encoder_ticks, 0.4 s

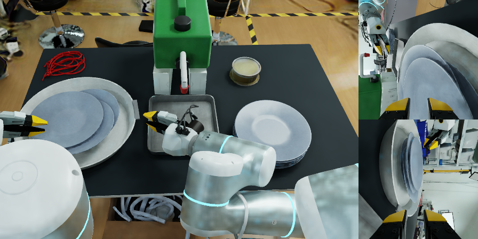R joints -29 68 -71 127 -19 132 -127, 648 112 118, 51 81 -28, 16 23 96, 25. L joints 95 104 44 103 17 34 124, 632 438 107, 33 -80 -50, -20 46 -86, 24. Camera 57 38 845, 63 -2 -78, -2 -100 1
1717,2824,1238,3496,1831,3545,599,25,3128,3228,2550,3225,2237,2430,3462,24

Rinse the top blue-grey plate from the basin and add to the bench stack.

1703,2740,1226,3495,1894,3551,612,24,3164,3211,2554,3222,2256,2448,3439,24
